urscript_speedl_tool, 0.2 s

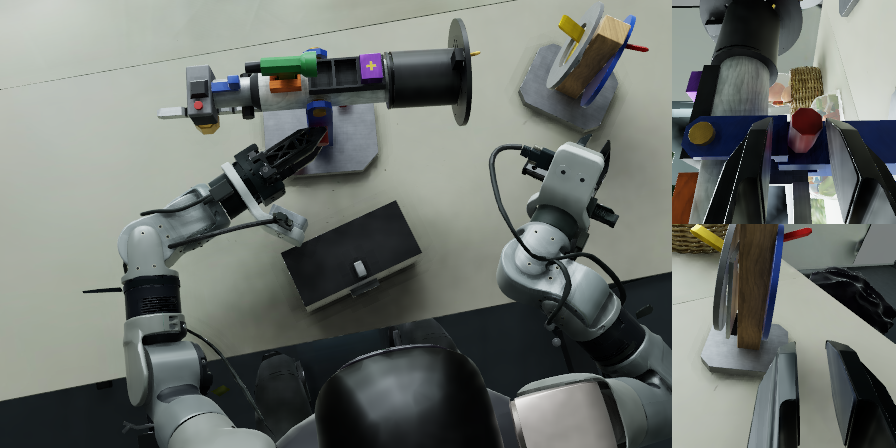R 288 799 255, 52 22 83, 85 -22 -47, 15. L -19 814 265, 83 2 56, -3 100 0, 28. Camera 933, 0 98 20, 100 0 0

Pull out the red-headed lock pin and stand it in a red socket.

speedl(in_tool([0.000, 0.000, 0.000, 0.00, 0.00, 0.00]), a=5) # right
rq_move(211) # right
speedl(in_tool([0.000, 0.000, 0.000, 0.00, 0.00, 0.00]), a=5) # left
rq_move(185) # left
